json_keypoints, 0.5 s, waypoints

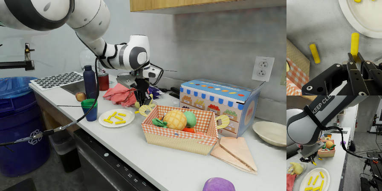R 689 197 51, 1 -1 -100, 22 97 -1, 11. Camera 189 -360 432, 62 68 -38, 73 -68 -3
{"arm": {"points": [687.9, 197.8, 171.4, 685.3, 181.4, 51.5, 692.3, 211.8, 51.3]}}

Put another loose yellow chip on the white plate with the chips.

{"arm": {"points": [655.6, 227.5, 177.0, 647.7, 219.8, 57.0, 661.0, 235.1, 56.9]}}
